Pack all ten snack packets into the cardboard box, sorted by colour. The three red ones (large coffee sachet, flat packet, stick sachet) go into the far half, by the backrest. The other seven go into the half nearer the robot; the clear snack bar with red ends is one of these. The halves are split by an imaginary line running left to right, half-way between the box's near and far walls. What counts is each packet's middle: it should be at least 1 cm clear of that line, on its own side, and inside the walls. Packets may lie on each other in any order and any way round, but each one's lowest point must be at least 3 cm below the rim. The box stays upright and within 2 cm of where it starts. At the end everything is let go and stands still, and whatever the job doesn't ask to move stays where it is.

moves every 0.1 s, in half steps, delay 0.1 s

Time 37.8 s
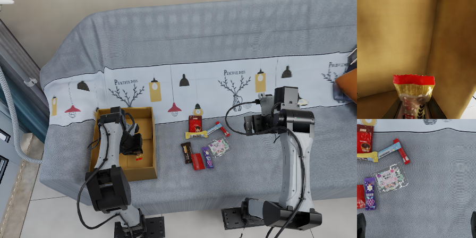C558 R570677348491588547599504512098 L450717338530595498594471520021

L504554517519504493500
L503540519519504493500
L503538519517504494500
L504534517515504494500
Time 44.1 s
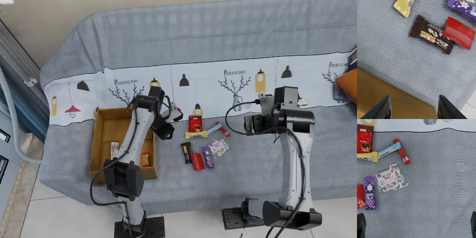C558 R570677348491588547599504512098 L481704354528596503564484425044

L548538546509546518500
L550540546512546516500
L549542548512544516500
L549546550512542514500
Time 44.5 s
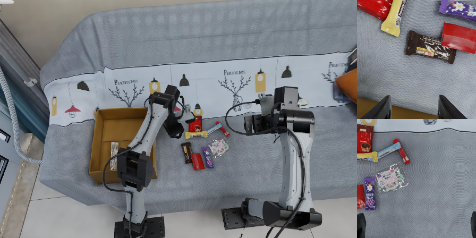C558 R570677348491588547599504512098 L491710359524597498545487412044

L549546552512542514500
L549550552510540512500
L549550550510538512500
L546554545510534512500
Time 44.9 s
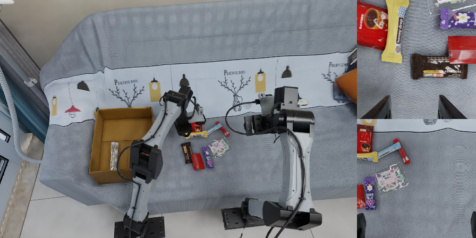C558 R570677348491588547599504512098 L501718365520598497527491404044

L542554541508528511500
L526540530506520511500
L520536529507512509500
L513534524505508509500
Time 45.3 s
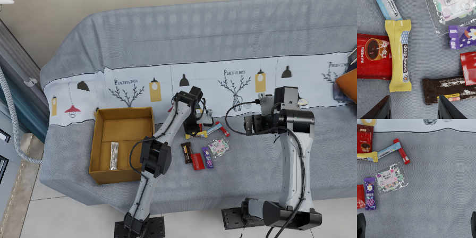C558 R570677348491588547599504512098 L509725370518598496515493401044

L512534526505504509500
L513536524505504509500
L507536519503504509500
L504530517503502507500
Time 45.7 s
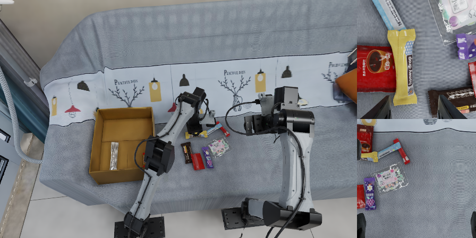C558 R570677348491588547599504512098 L512729372518598496513494401044

L501526518505500507500
L501526518505500507500
L501530518505500507500
L502534516505500507500
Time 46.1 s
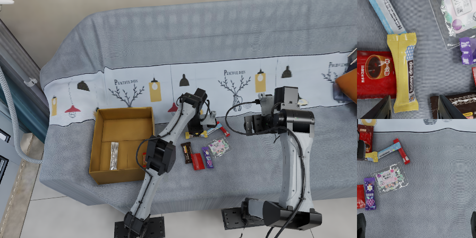C558 R570677348491588547599504512098 L513731373518598496513494401044

L500530516505500507500
L496526514503500509500
L493524509501500508500
L491524509501500508500
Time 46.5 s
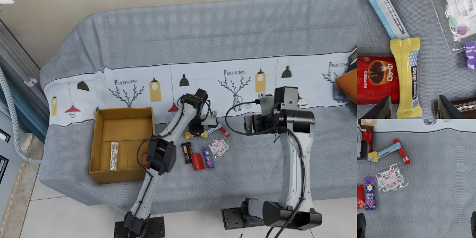C558 R570677348491588547599504512098 L514733373518598497512495401044

L491520509501500508500
L493518509503500509500
L493518509503500509500
L493518509503500509500
L491518509503500509500
L491518509501500508500
L493518507501500506500
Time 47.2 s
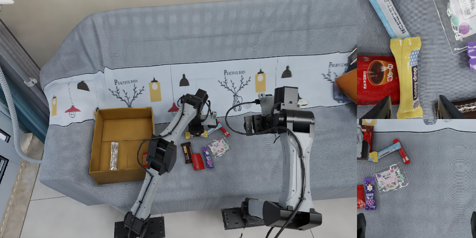C558 R570677348491588547599504512098 L514733374517598498512495401044

L493516505
L495512507
L493512505
L493512505
L493512505
L493512505
L493512505
L493512505
L493512505
L493512505
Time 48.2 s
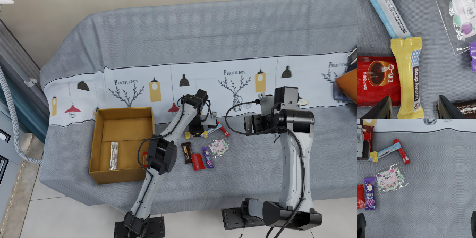C558 R570677348491588547599504512098 L514734374517599498512496401044

L493512503
L495510503
L495510503
L495510503
L493516503
L491522505
L489524504
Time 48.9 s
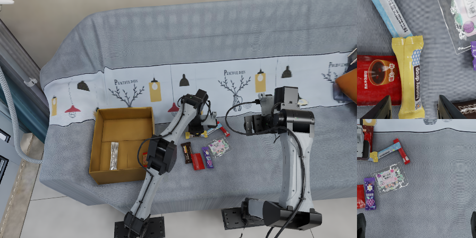C558 R570677348491588547599504512098 L514734374516599498512496401044

L487524506499498504500
L484522510
L482520511
L485522508
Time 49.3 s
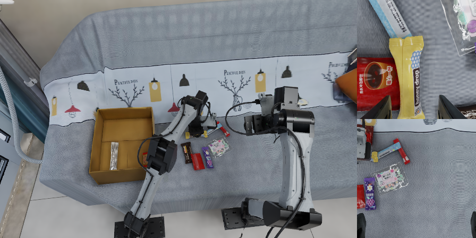C558 R570677348491588547599504512098 L514737374516599497512495401044

L487522508501498504500
L487522508
L487520508
L487522508
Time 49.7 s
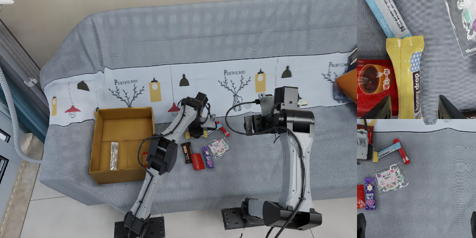C558 R570677348491588547599504512098 L514739374516599497512495401044

L487520506
L489516508
L488516510
L490514511
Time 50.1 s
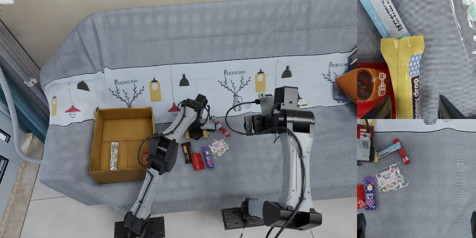C558 R570677348491588547599504512098 L514743374515599497512495401044

L489516508
L489520506
L487522504
L489520506
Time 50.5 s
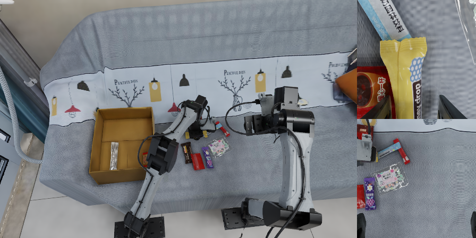C558 R570677348491588547599504512098 L514745374515599497512495401044

L489518508
L500500500500500500500
L500500500
hold
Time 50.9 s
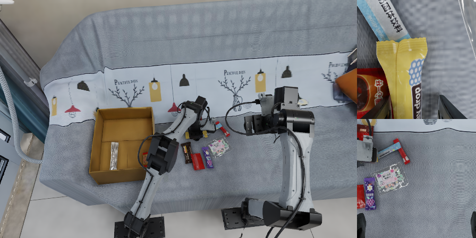C558 R570677348491588547599504512098 L514746374515599497512495401044

L495500505
L495500505500498500495
L495500505500498500495
L493500503500498500494
L493500503500498500494
L493500503500500500494
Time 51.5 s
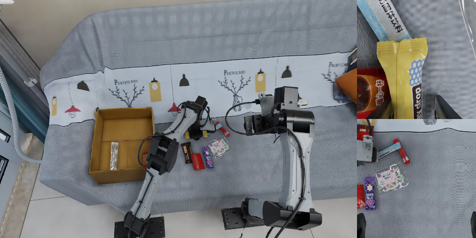C558 R570677348491588547599504512098 L514746374515599497512495401037

L493500503500500500494
L493500503500498500494
L493500503500498500494
L493500503500498500494
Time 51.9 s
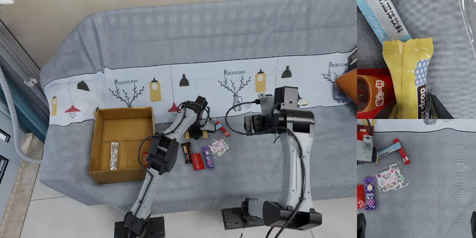C558 R570677348491588547599504512098 L514746374515599497512495401029

L493500503500498500494
L493500503500498500494
L493500503500500500494
L493500503500500500495
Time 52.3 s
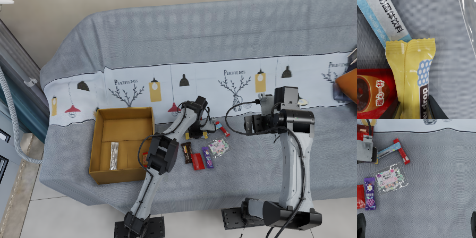C558 R570677348491588547599504512098 L514746374515599497512495401023

L493500503500498500495
L493500503500498500507
L493500503
L493500503
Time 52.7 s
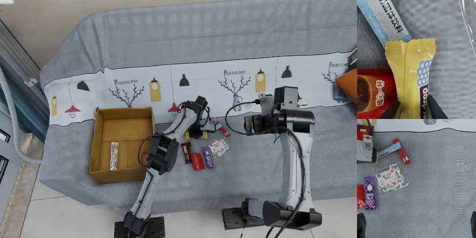C558 R570677348491588547599504512098 L514746374515599497512495401023

L493500503
L493500503
L493500503
L493500503
L496500501
hold
L496468499
L494434499502498498500
L481390493502484498500
L466356485502472500500
L442338471500458500500
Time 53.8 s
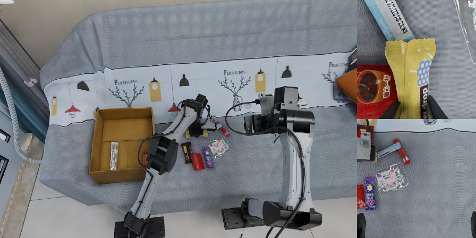C558 R570677348491588547599504512098 L514741374516599498515495401023

L447358476502464500500
L433360472502460500500
L428388467499460504500
L419402461497456506500
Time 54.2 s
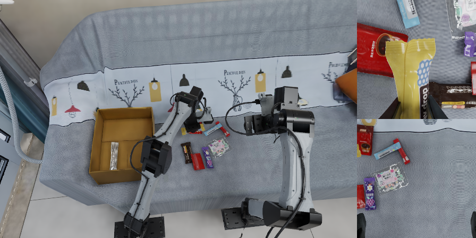C558 R570677348491588547599504512098 L508725372517599501531495405023

L410410456497454506500
L406418451497452506500
L404430451497452506500
L406438451497452504500
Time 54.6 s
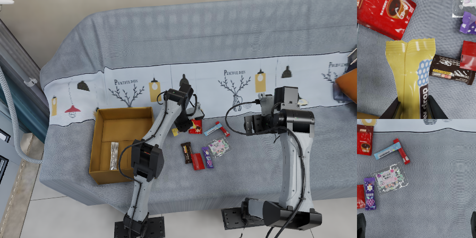C558 R570677348491588547599504512098 L496715367515599502551494414023

L404446451499452504500
L404450451499450504500
L408454456501450506500
L409458460501450506500
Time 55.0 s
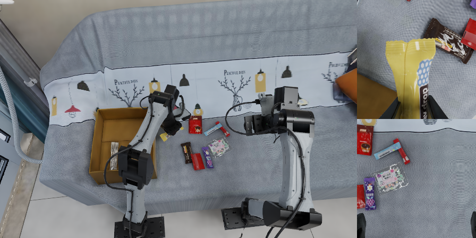C558 R570677348491588547599504512098 L483711360513599501569492428023

L409464458501450506500
L408468456501450506500
L406472455501450506500
L408474456503452505500
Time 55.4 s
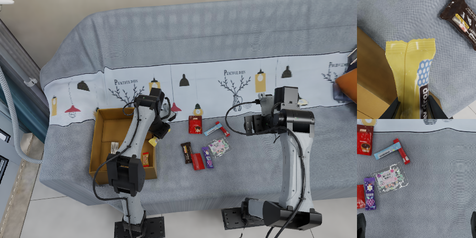C558 R570677348491588547599504512098 L470709354511599501585492448023

L409478458505452505500
L411482460507454505500
L412486465509456505500
L412492467509456507500
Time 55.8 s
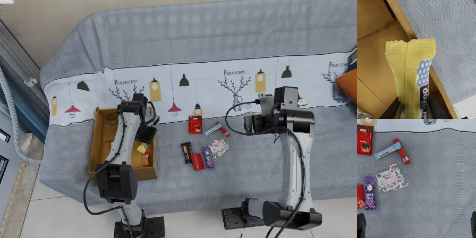C558 R570677348491588547599504512098 L456710347509600501595491470023

L414498469509458507500
L415504471509460507500
L417512471511462508500
L419518474511464508500
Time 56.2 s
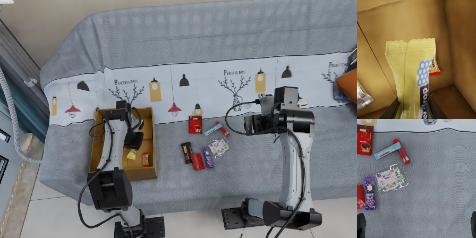C558 R570677348491588547599504512098 L444713342508600501599492491023

L426528479511466508500
L429534485513468508500
L441544491513474508500
L452542497513480510500
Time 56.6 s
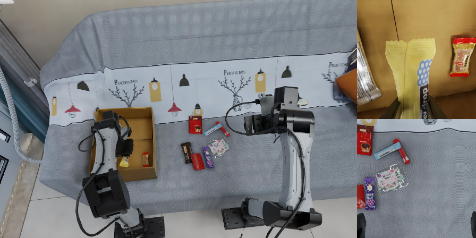C558 R570677348491588547599504512098 L433722336507600502599493508023

L463528505513488510500
L472520512515492510500
L474518512513494508500
L478520509511496508500
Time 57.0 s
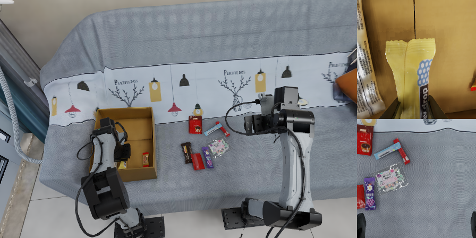C558 R570677348491588547599504512098 L430730335506600504599493514023

L479516507509496507500
L483508508507498507500
L485504506505498507500
L485506504505498507500
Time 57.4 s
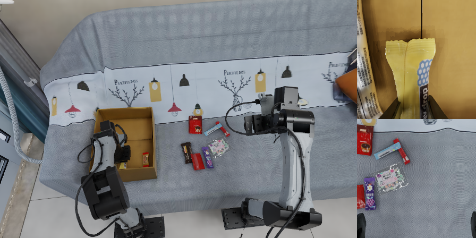C558 R570677348491588547599504512098 L429733336505600507599494515023

L486512500503498505500
L486516500
L486514502
L488510502
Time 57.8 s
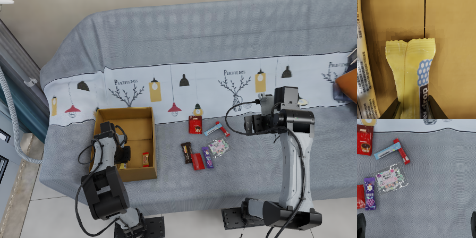C558 R570677348491588547599504512098 L428735336505600508599494515023

L490506500
L490504500
L490504499
L490504497
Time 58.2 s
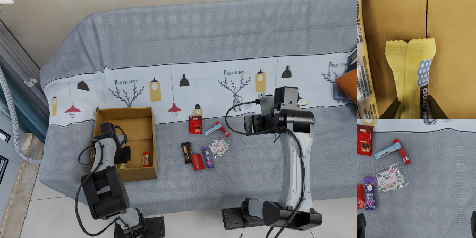C558 R570677348491588547599504512098 L428736336504599509599494515023

L490504497
L490504497
L490504497
L490504497
L490504497
L490502497
L494500497
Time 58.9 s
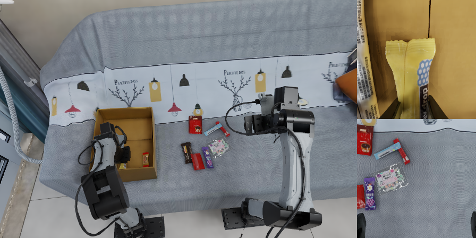C558 R570677348491588547599504512098 L427736336504600509599494516023

L496500499
hold
hold
L498496500500502502521
L498494500500502502521
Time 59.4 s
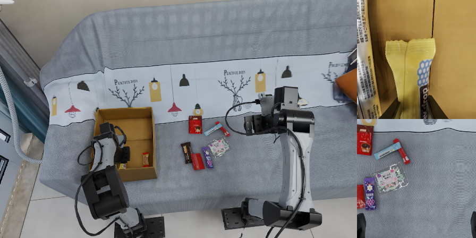C558 R570677348491588547599504512098 L427736336504600509599495516027

L502464498500502502513
L505434497
L525392498498500502500
L543358498
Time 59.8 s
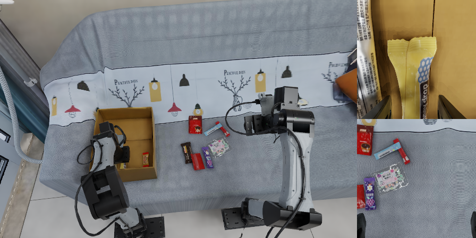C558 R570677348491588547599504512098 L427734336503600508599495516044

L566360490
L582374478496496499500
L588406469492492497500
L587424471490490499500
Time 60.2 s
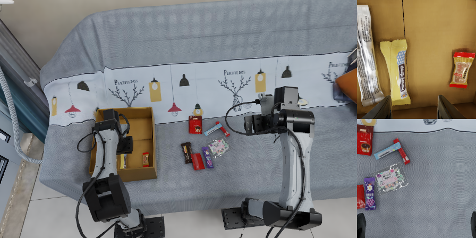C558 R570677348491588547599504512098 L435716340503599510599496514044

L589438475492488499500
L588442481496488499500
L588454483496488499500
L585462485496488501500
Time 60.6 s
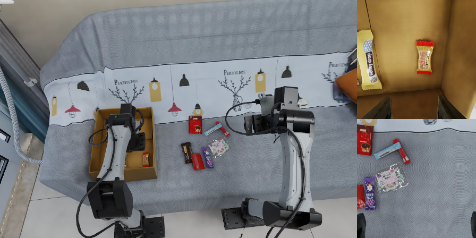C558 R570677348491588547599504512098 L450710339504600507599496514044

L587472489496486501500
L586480493496486501500
L584492494494486501500
L584496494496486501500
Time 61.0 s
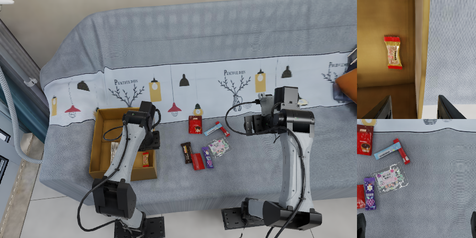C558 R570677348491588547599504512098 L465708339504600506599495515044

L583498496496486501500
L583498498498486502500
L585502503498488502500
L585504503500488502500
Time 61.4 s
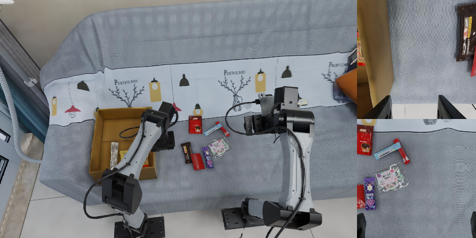C558 R570677348491588547599504512098 L479710339504600503598496517044

L584508505500488502500
L584510507502488500500
L585512511502488500500
L587514513504488499500
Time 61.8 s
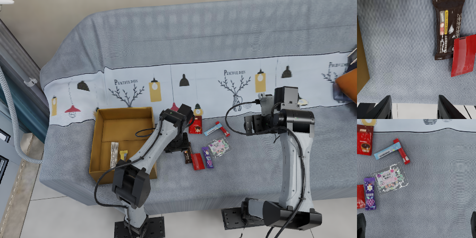C558 R570677348491588547599504512098 L492714339502600500598498519044

L589516513504490499500
L589520511504490499500
L589522511505492497500
L589524511505492497500
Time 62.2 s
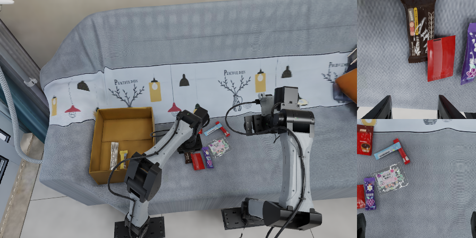C558 R570677348491588547599504512098 L505720340501600499598499521044

L587528511505492497500
L583528511505492497500
L562516505505492497500
L554516506503494496500
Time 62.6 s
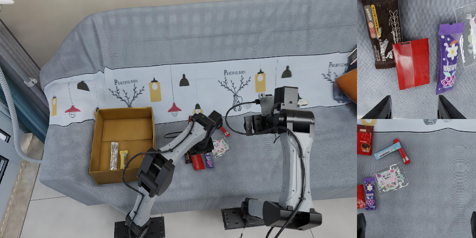C558 R570677348491588547599504512098 L517726341501600499597499522044

L548512505505494497500
L547514507505496497500
L544514501
L538512502
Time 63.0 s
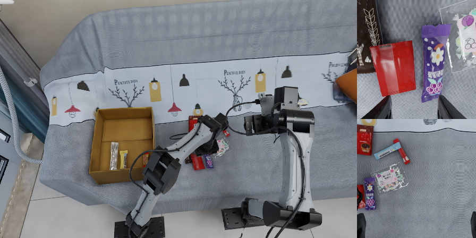C558 R570677348491588547599504512098 L522731342501600499597499524044

L532508503
L526506504
L524506504
L524508502
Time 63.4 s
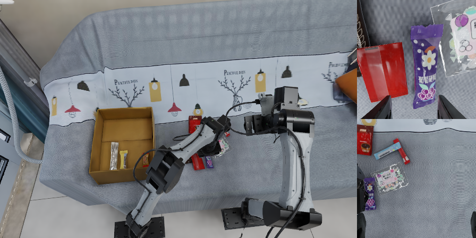C558 R570677348491588547599504512098 L524733342501600500597499524044

L524510500
L523508497
L519504497
L515498496
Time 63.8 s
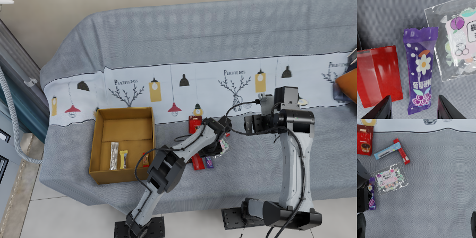C558 R570677348491588547599504512098 L526735343502600500597498525044

L513498496
L513498496
L513498494
L511498494
L511498494
L511498494
L511498494
L511498494
L511498496
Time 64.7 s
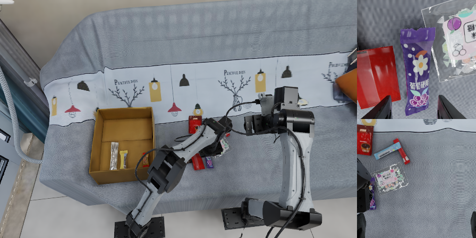C558 R570677348491588547599504512098 L527735343502600501597498525044

L509498497
L507498497
L506496499
L509496497
L509496497
L506496499
L506496499
L509496497
L509496497
L506496499
L507496497
L506496499
L506496499
L509496497
L509500495
L509506493
L509508491
L508512487
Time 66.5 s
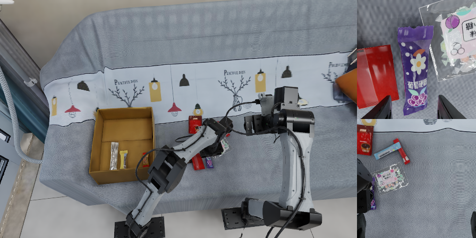C558 R570677348491588547599504512098 L527736343503600501597497525044

L505516482
L503514482498502502500
L504512484
L506510487
